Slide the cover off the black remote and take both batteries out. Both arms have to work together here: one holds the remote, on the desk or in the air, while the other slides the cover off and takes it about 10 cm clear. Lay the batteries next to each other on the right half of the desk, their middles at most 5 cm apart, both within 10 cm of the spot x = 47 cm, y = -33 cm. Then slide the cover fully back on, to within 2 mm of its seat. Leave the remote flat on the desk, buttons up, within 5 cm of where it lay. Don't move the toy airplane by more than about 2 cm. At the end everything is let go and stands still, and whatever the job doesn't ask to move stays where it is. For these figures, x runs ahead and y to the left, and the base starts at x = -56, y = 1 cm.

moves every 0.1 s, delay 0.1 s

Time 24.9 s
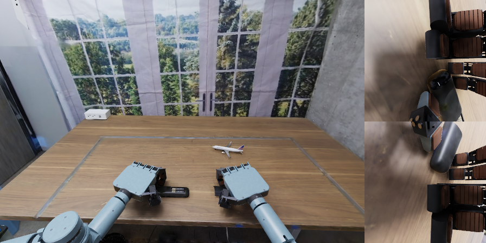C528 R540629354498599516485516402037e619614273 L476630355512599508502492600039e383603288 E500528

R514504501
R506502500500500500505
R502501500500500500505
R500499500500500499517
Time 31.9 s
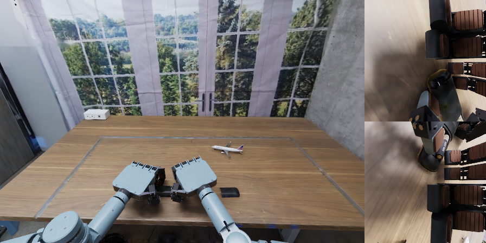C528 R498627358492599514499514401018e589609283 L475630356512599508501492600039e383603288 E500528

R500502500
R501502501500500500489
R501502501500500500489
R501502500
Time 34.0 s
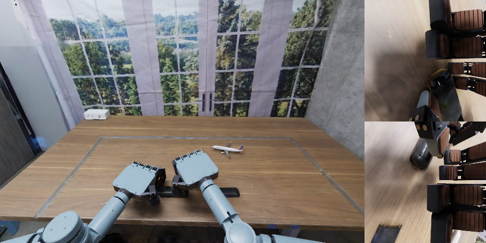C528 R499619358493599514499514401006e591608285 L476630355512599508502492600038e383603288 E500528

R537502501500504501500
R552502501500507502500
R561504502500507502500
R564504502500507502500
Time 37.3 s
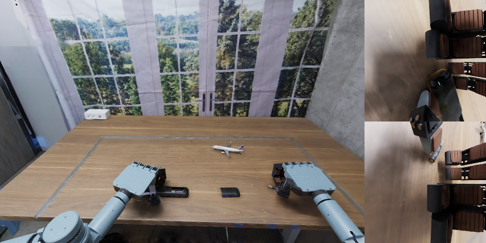C528 R588626360487598517462511408024e646606256 L476630355512599508502492600038e383603288 E500528

R463482500499495500510
R445487499499493501518
R435491499499492501515
R431494499498491500521
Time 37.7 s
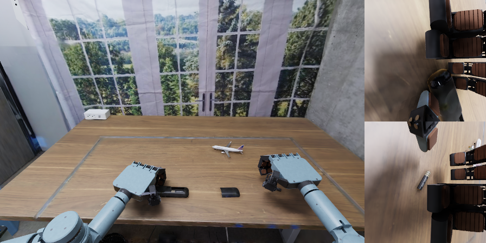C528 R572620360487598515469511406044e639608263 L476630355512599508502492600038e383603288 E500528

R432493500499491500515
R432493500499491500521
R431493499498491500515
R432493499498491500521
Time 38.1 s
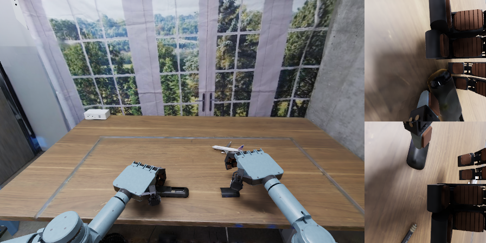C528 R543618360486598511482508402071e622610276 L476630355512599508502492600038e383603288 E500528

R432493499499491500516
R435494499499492500525
R437496499499492500519
R454502499499494500509
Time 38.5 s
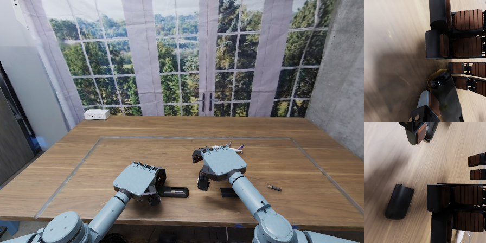C528 R515616360486599507494506400102e605608285 L476630355512599508502492600038e383603288 E500528

R470508499499497500500
R486510500
R496510500
R500506500
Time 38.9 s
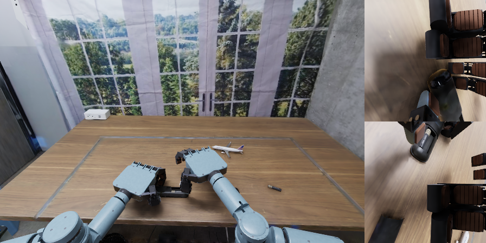C528 R504619360485599505498505400106e596606287 L476630355512599508502492600038e383603288 E500528

hold
hold
hold
R503502503
R504503506
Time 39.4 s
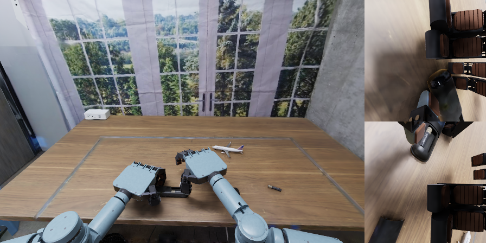C528 R504620360485599505499505400106e596607286 L476630355512599508502492600038e383603288 E500528

R507507510501500499500
R508510512
R506510509
R502508505
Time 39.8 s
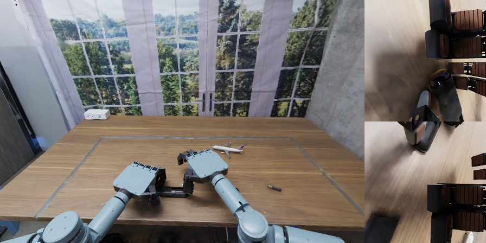C528 R506623364486599506499506400106e597607286 L476630355512599508502492600038e383603288 E500528

R497505502
R495502501
R492501500
R491501500
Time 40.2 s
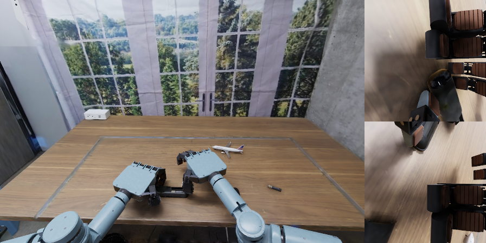C528 R505624365485599506499506400106e596607286 L476630355512599508502492600038e383603288 E500528

R492500499
R494499499
R496497500
R496495500
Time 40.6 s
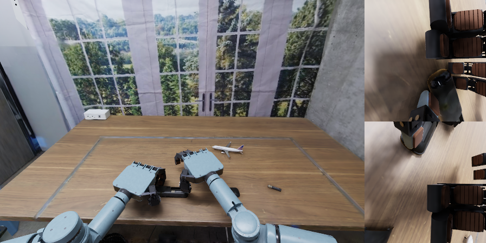C528 R503624365486599507498506400105e593606287 L476630355512599508502492600038e383603288 E500528

R496492500
R496490500
R500491499
R503492499
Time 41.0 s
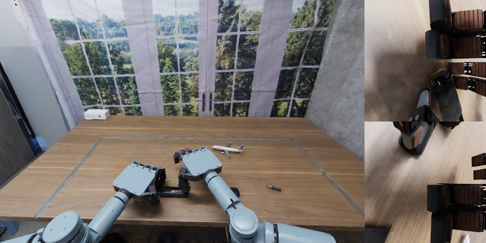C528 R502622365487599506498506400105e593605287 L476630355512599508502492600038e383603288 E500528

R508493500
R511494500
R506494496503500499496
R499494491507500498500
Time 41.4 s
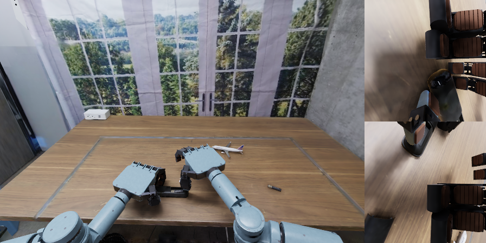C528 R504618364487599507499507400107e595606287 L476630355512599508502492600038e383603288 E500528

R491498484510501498484e492512489
R486503479513501497488
R486509482510501497500
R491513488507501497500
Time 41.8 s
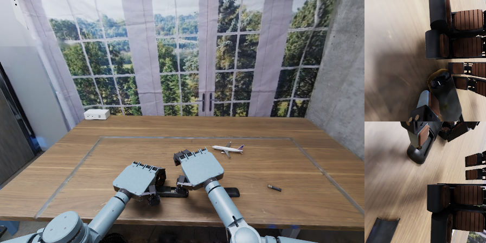C528 R500619357492597524498524403088e592609284 L476630355512599508502492600038e383603288 E500528

R496511494503500499500
R499509498
R500504501
hold
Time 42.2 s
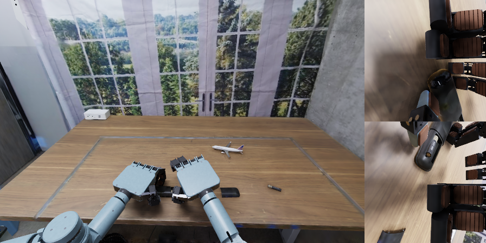C528 R499622356492596527498527404088e590611282 L476630355512599508502492600038e383603288 E500528

hold
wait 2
R500501499500500500492
R500501499500500500492
R499502498500500500478
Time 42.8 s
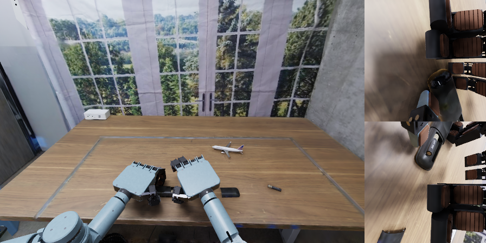C528 R499622356492596527498527404083e590611282 L476630355512599508502492600038e383603288 E500528

R499503498500500500483
R499503497500500500478
R499503497499500500481
R499506498499500500487
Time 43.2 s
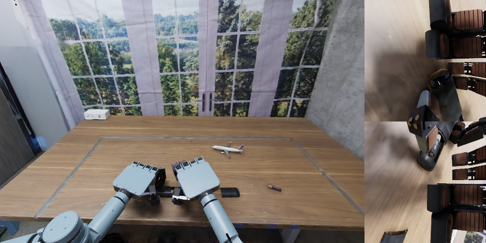C528 R499623355492596526498526404036e590611282 L476630355512599508502492600038e383603288 E500528

R499508498500500500493
R499509499
R500510499
R500508499
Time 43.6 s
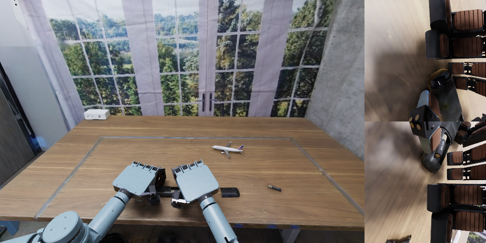C528 R498627355492596526498526403029e590612281 L476630355512599508502492600038e383603288 E500528

R500506500
R500503500
hold
R500501499500500500486
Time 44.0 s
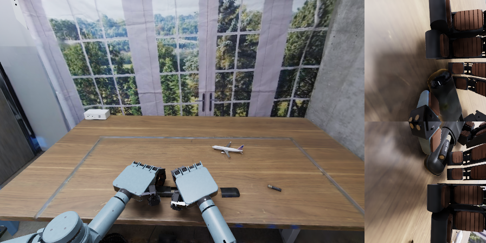C528 R498628354492596526498526404029e589612281 L476630355512599508502492600038e383603288 E500528

R500502499500500500486
R500502500500500499490
R500501500500500500495
hold
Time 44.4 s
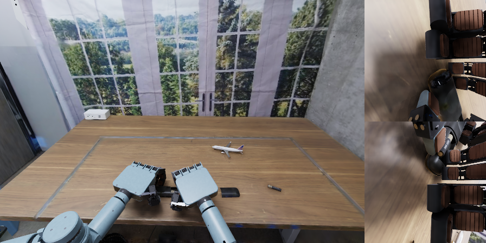C528 R498628354492596526498526403008e589612280 L476630355512599508502492600038e383603288 E500528

R501500500
R500497500
R500495500
R500492500
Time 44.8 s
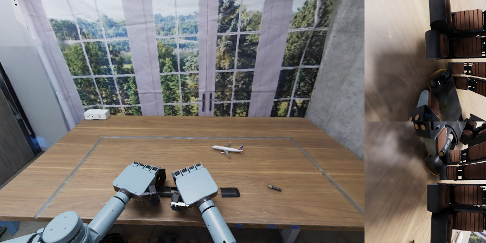C528 R498628354493596526498526404008e589612281 L476630355512599508502492600038e383603288 E500528

R500489500
R500485500
R500482500
R499485500
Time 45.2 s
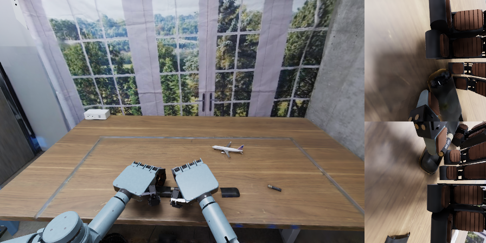C528 R498622354493596526498526403008e590612281 L476630355512599508502492600038e383603288 E500528

R499488500
R500494499
hold
hold
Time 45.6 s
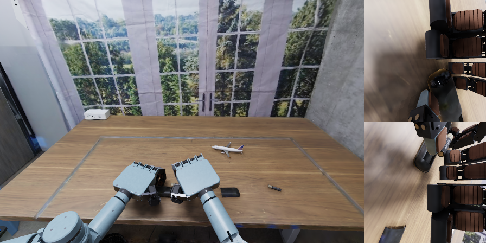C528 R498619354493596526498526403008e590611282 L476630355512599508502492600038e383603288 E500528

hold
R508500501
R517500503499502500500
R535502505499504501500
R547502506498505503500
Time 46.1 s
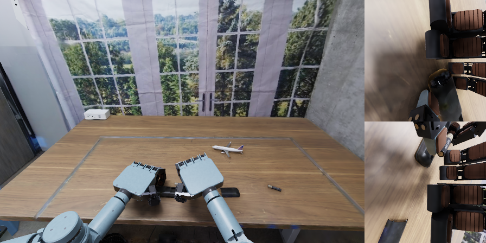C528 R503619355493596526496526403008e594611282 L476630355512599508502492600038e383603288 E500528

R556503508498506502500
R558503507498506502500
R559504507498507502500
R559504508498507502500
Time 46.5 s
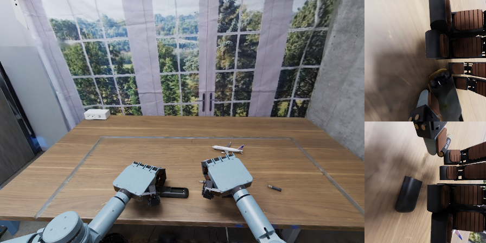C528 R526620358491597524487523403008e611613278 L476630355512599508502492600038e383603288 E500528

R559503508498506502500
R559503508498506502500
R559503508498507502500
R559503507498507502500
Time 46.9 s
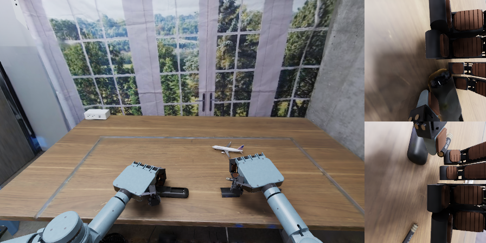C528 R551621361490597522477519404008e627612271 L476630355512599508502492600038e383603288 E500528

R559503507498506502500
R560503508498506502500
R559503508498507501500
R557504507498507501500
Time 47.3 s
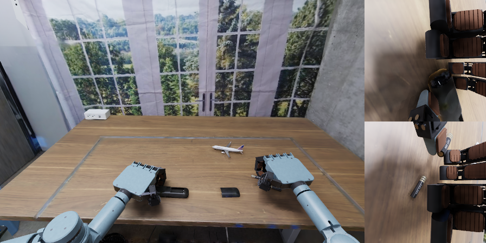C528 R575622364487597520468515406008e640607264 L476630355512599508502492600038e383603288 E500528

R543509505499505501500
R530513503499503500500
R516512502
R506511501
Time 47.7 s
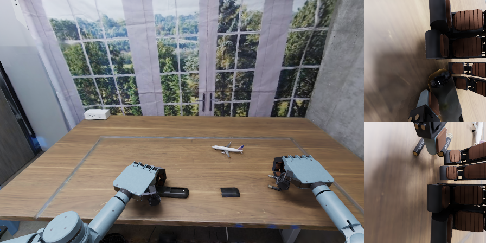C528 R591625366487597519462513408008e647604258 L476630355512599508502492600038e383603288 E500528

R501506500
hold
hold
hold
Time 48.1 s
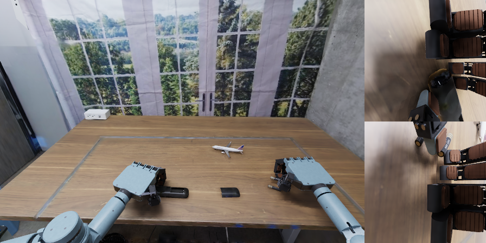C528 R593627366487597519462513409008e647604258 L476630355512599508502492600038e383603288 E500528

R500502500
R500504500
R500507499
R500509499
R500507500
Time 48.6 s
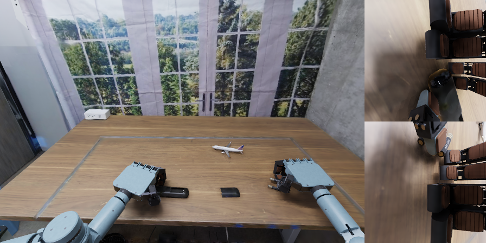C528 R592630366487597519462513408008e647604258 L476630355512599508502492600038e383603288 E500528

R500505500
R500502499500500501505
R500500499500500500505
R500496500500500500513
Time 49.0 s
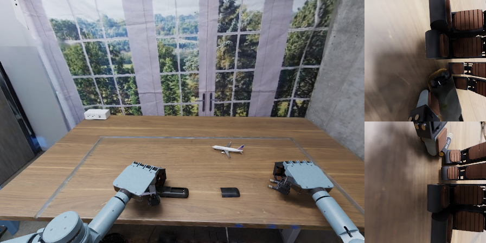C528 R593631366487597519462513409010e647604257 L476630355512599508502492600038e383603288 E500528

R500494500500500500511
R499486500500500500510
R497479499500500500507
R483478495500498499508
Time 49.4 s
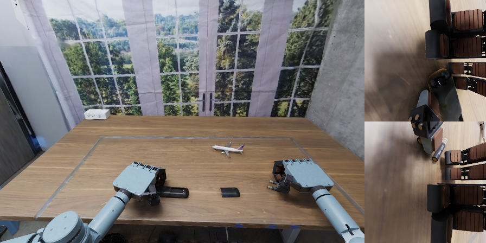C528 R592628365488598518462512408023e646604258 L476630355512599508502492600038e383603288 E500528

R471481492500497498506
R455486488500495497512
R444492485500493496510
R440494483500493496514
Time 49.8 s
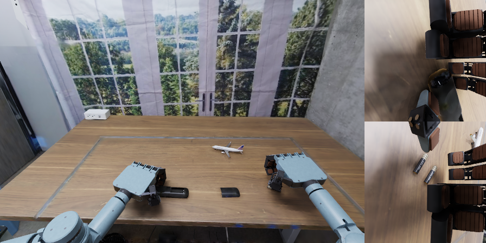C528 R579621362493598518467514407036e642606262 L476630355512599508502492600038e383603288 E500528

R440494483500493496510
R441495484499493497516
R444496484499494496513
R458503488500495497506
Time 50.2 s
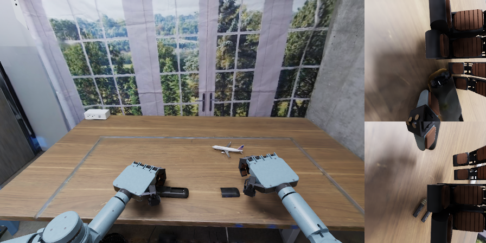C528 R555619355498599516477516404055e630611270 L476630355512599508502492600038e383603288 E500528

R471509492500496499500
R488511497
R496510499
R500506500
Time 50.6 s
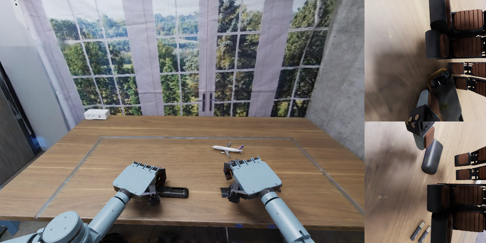C528 R544622353499599517481516403058e622613273 L476630355512599508502492600038e383603288 E500528

hold
hold
hold
R501502501
R502505503500501500500
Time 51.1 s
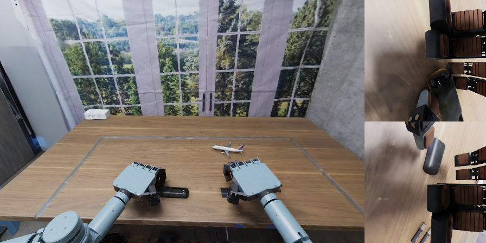C528 R544623353499599517481516403058e622613273 L476630355512599508502492600038e383603288 E500528

R503510505499501500488
R503513505499501500488
R503514503
R502514502
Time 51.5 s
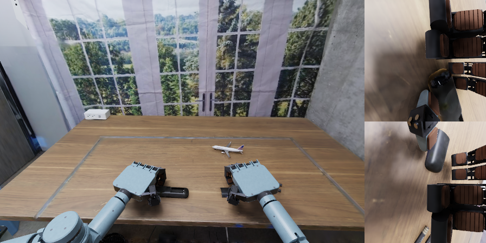C528 R545627354499599516480515403045e622613272 L476630355512599508502492600038e383603288 E500528

R501511501
R500509500
R500506500
R501504500
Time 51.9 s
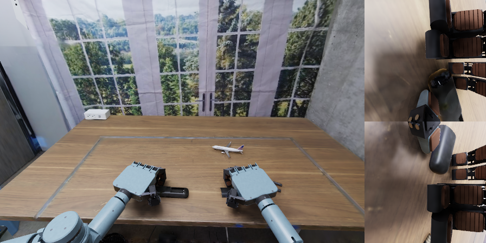C528 R545630355498599517480516403042e622614271 L476630355512599508502492600038e383603288 E500528

R502506498498500500494
R501502499499500499494
R501502500500501499491
R501503500500501500492
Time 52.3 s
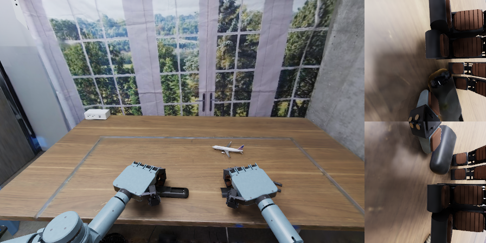C528 R545630354498599516480515403037e622614271 L476630355512599508502492600038e383603288 E500528

R501501500
R501500500
R501495499
R501490499
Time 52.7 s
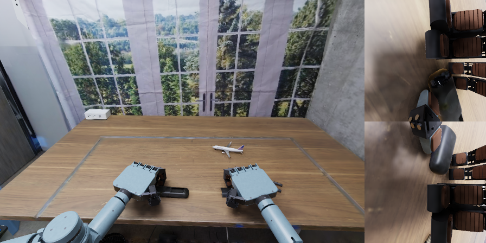C528 R545630354498599516480515403035e622614271 L476630355512599508502492600038e383603288 E500528

R500483500
R499479500
R499482500
R499487500
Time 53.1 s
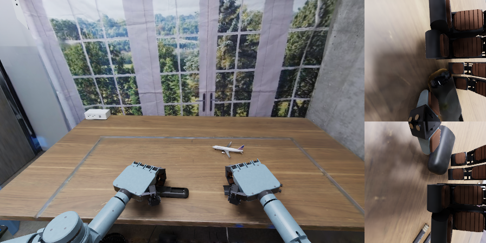C528 R546625354500599515480515403034e622613272 L476630355512599508502492600038e383603288 E500528

R500494500
hold
hold
hold
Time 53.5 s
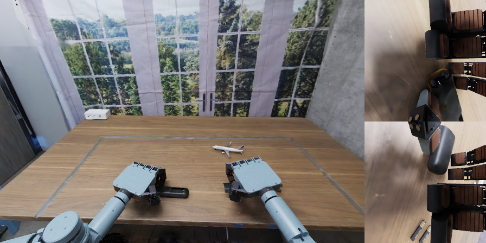C528 R546622354500599515480515403034e622613274 L476630355512599508502492600038e383603288 E500528

R492499500
R484499500
R469498499
R457497498
R449495497501500500500
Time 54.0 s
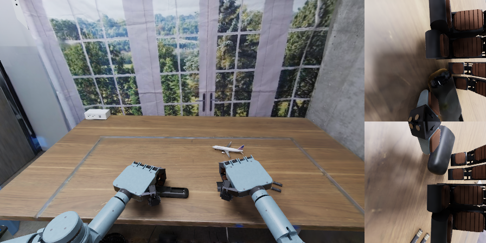C528 R537621354500599515479515403034e613613276 L476630355512599508502492600038e383603288 E500528

R447495497
R448497497
R451499498
R458503500
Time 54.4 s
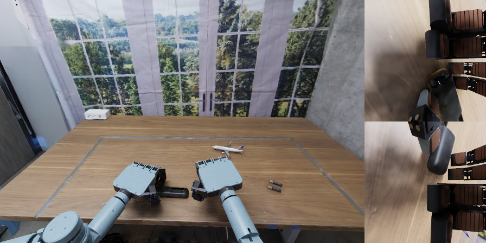C528 R516621354500599516479515404034e594613280 L476630355512599508502492600038e383603288 E500528

R463505501
R474509501
R483511500
R492510500
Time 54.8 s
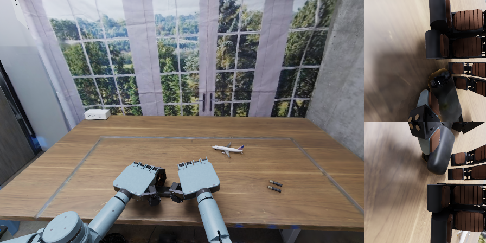C528 R502623354499599516479515403034e581611280 L476630355512599508502492600038e383603288 E500528

R497508500
R499504500
hold
hold
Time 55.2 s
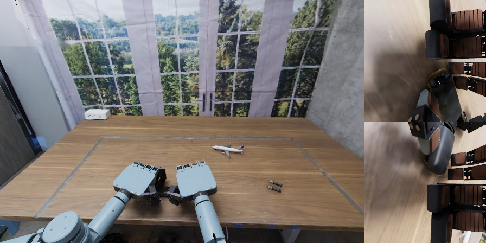C528 R501626354500599516479516404034e580611280 L476630355512599508502492600038e383603288 E500528

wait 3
R500501499500501499500
R499501499
R498502499
R499504499
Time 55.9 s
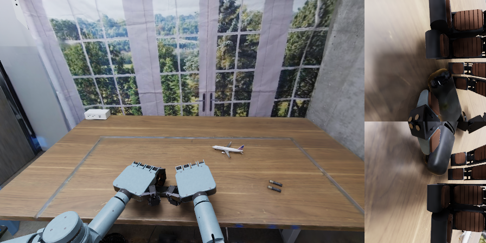C528 R501626354500599516478516404034e579611280 L476630355512599508502492600038e383603288 E500528

R499505499
R498506500
R497505500
R495503500
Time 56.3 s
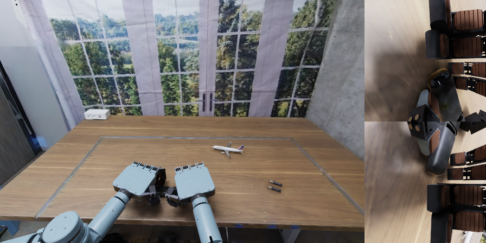C528 R499628354500599517478516404032e577610279 L476630355512599508502492600038e383603288 E500528

R493502500500501501500
R492502500
R492502500500500502500
R492502500
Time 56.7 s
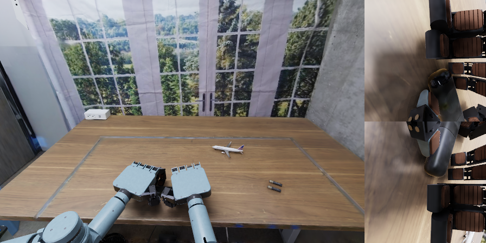C528 R497628354498599517477516404032e575610278 L476630355512599508502492600038e383603288 E500528

R494502500500500501500
R496501499
R498501499
hold
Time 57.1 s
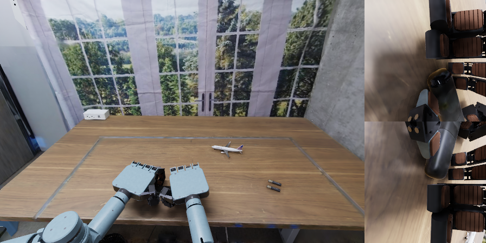C528 R495628355497598517477516404032e573610278 L475630356512599508501492600038e383603288 E500528

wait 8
R499501499500500501507
R499501499500500501507
R500500500500500500519
R500498500500500500516
